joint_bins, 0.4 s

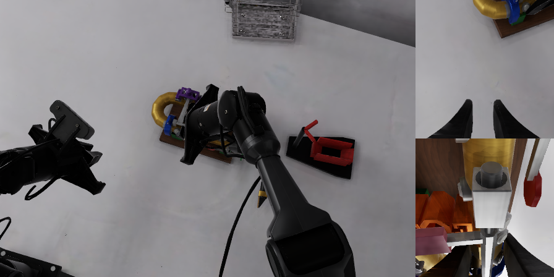R joints 35 140 -115 29 55 112, 386 109 57, 1 50 -87, -100 -3 -3, 26. L joints -6 66 -29 -23 29 35, 255 242 135, 49 -20 -85, -37 -93 0, 18. Camera 91 -45 899, 32 12 -94, 34 -94 0

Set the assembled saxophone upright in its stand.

128 121 112 119 149 139 0 128 128 128 128 128 128 45
